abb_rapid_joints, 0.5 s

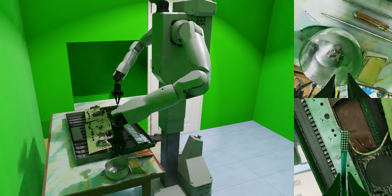R joints -20 -68 64 110 -22 -34 27, 378 -242 131, 13 37 -92, 95 -32 1, 10. L joints 31 57 -56 -78 -9 31 61, 534 440 108, 1 -1 -100, -95 -32 0, 16. Torso joints -46. Base. Camera 743 1428 791, -33 -88 -34, -94 35 0
T_ROB_R: MoveAbsJ [-20.3,-67.9,63.6,110.2,-22.5,-33.8,27.0], vmax, fine, tool0;
T_ROB_R: g_MoveTo 10.2;
T_ROB_L: MoveAbsJ [30.9,57.3,-56.0,-77.6,-8.9,31.4,61.0], vmax, fine, tool0;
T_ROB_L: g_MoveTo 16.4;
Set_torso [-46.2];
Set_base [0.0,0.0,0.0];

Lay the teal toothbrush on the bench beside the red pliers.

T_ROB_R: MoveAbsJ [-16.6,-68.4,57.3,106.3,-33.1,-36.2,20.0], vmax, fine, tool0;
T_ROB_R: g_MoveTo 3.2;
T_ROB_L: MoveAbsJ [30.9,59.5,-55.6,-80.1,-8.6,32.6,61.9], vmax, fine, tool0;
T_ROB_L: g_MoveTo 17.8;
